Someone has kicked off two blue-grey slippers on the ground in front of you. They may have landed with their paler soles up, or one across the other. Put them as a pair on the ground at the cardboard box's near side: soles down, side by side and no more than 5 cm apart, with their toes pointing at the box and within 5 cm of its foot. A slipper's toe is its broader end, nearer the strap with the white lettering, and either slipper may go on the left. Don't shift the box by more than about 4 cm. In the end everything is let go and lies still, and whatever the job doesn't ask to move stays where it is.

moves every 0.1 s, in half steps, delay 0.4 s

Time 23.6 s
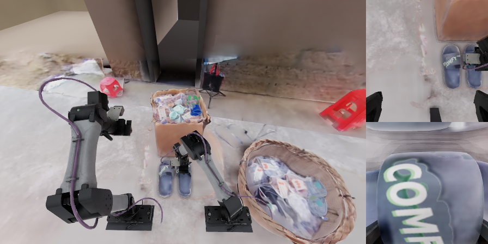C549 R502764363500600499501501600077 L428634353502589546600499499089

hold
hold
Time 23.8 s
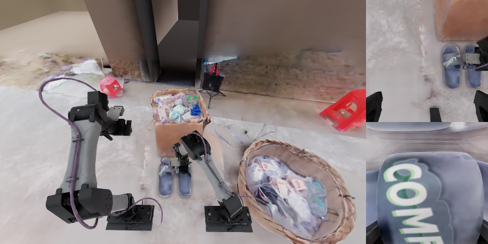C549 R502764363500600499501501600078 L428634353502589546600499499089

hold
R498478502502500502500
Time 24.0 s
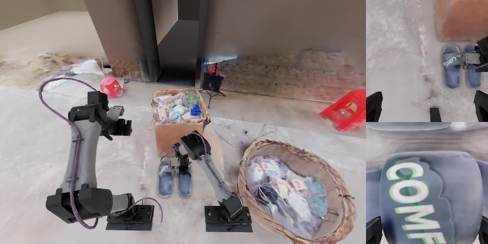C549 R502763363500600499501501600089 L428634353502589546600499499089

R498456502504500504500
R498424502509500505500
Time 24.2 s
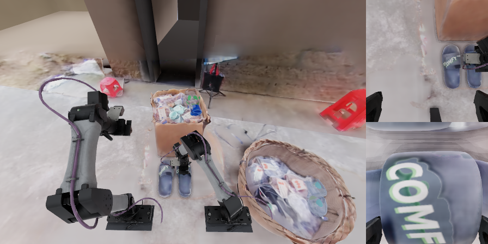C549 R502763363500600499501501600089 L428634353502589546600499499089

R495394509513500509500
R490378515517500512500
R490376515519500512500
R493396511515500510500
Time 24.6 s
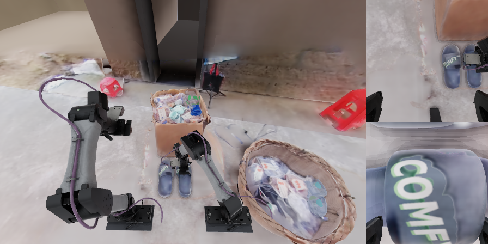C549 R503762362500600498501502600089 L428634353502589546600499499089

R497414506513500509500
R498448502509500505500
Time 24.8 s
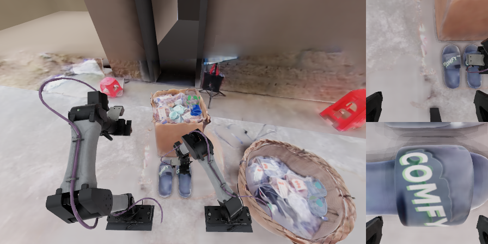C549 R503754362499600501501499600089 L428634353502589546600499499089

R502472498
R502488498
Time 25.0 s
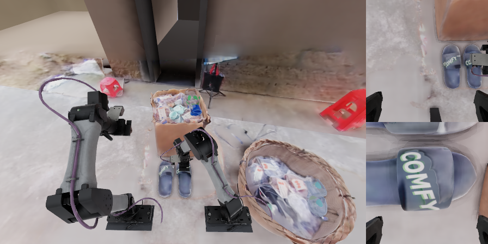C549 R502747363496600505501495600089 L428634353502589546600499499089

R502490498
R500490500
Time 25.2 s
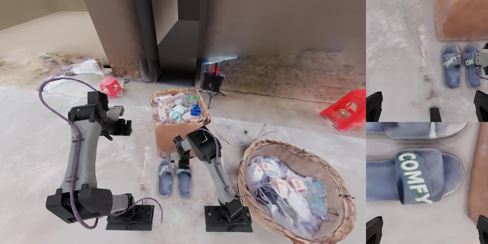C549 R501739364493599509501491600089 L428634353502589546600499499089

R500488500
R498488502
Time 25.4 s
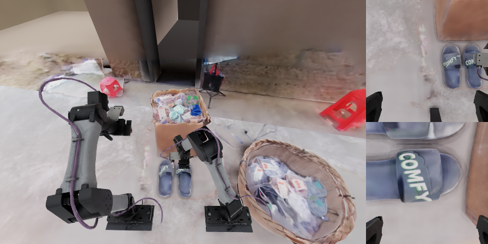C549 R501737364493599510501490600089 L428634353502589546600499499089

R497488506
R497492506
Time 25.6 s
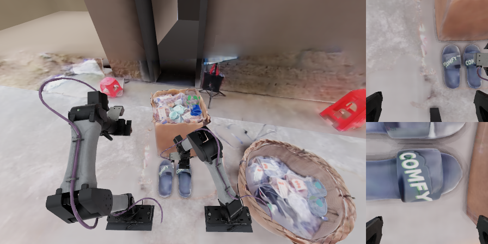C549 R502737364493599510501491600089 L428634353502589546600499499089

R498496504
hold
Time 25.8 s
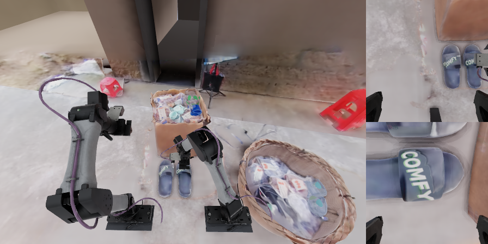C549 R502737363494599509501491600089 L428634353502589546600499499089

hold
hold
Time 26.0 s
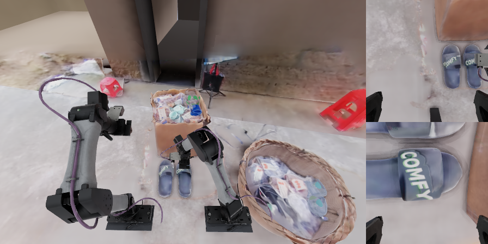C549 R502736364493599510501490600089 L428634353502589546600499499089

hold
hold
